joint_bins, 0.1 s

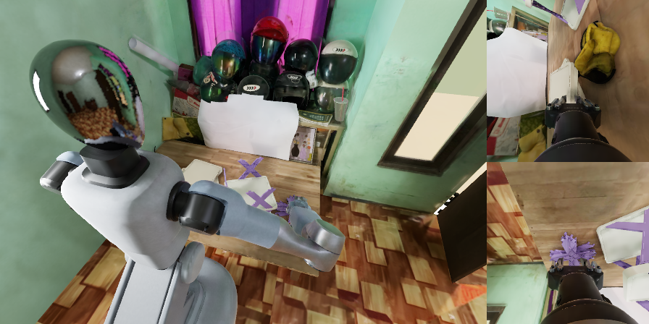R joints -37 26 -27 76 -99 17 -9, 508 -475 107, 58 -1 -82, 3 100 1, 55. L joints 41 -53 28 -57 34 -2 -16, 564 245 43, 83 -29 -48, -48 6 -87, 28. Camera -278 -390 1134, 72 21 -66, 28 -96 0

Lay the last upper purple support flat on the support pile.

126 120 130 139 133 130 125 138 131 133 128 120 127 131 128 69
